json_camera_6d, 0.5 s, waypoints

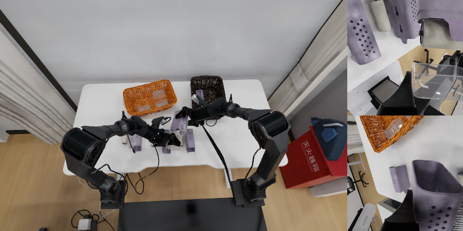R 45 21 957, -70 25 67, 68 51 53, 66. L -5 131 889, 69 42 59, 70 -19 -69, 72. Camera 1014, 1 -50 -87
{"right": {"position": [0.045, 0.021, 0.957], "rotation": [0.204, -0.825, 0.527, 0.682, 0.506, 0.528], "gripper": 0.066}, "left": {"position": [-0.005, 0.131, 0.889], "rotation": [0.179, -0.886, 0.427, 0.699, -0.191, -0.689], "gripper": 0.072}}

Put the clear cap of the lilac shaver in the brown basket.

{"right": {"position": [0.045, 0.021, 0.957], "rotation": [0.203, -0.825, 0.527, 0.682, 0.506, 0.528], "gripper": 0.025}, "left": {"position": [-0.048, 0.109, 0.858], "rotation": [0.156, -0.894, 0.419, 0.713, -0.192, -0.675], "gripper": 0.031}}
